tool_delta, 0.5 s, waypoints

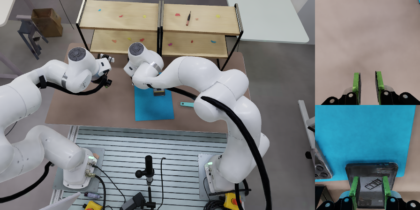R -79 1009 693, 0 97 23, -100 1 -1, 36. L -283 931 563, 6 98 20, 95 1 -32, 26. Camera 1041, 2 90 43, 100 -2 0

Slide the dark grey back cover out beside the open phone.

R499501519500500500501 L500500500500500500501
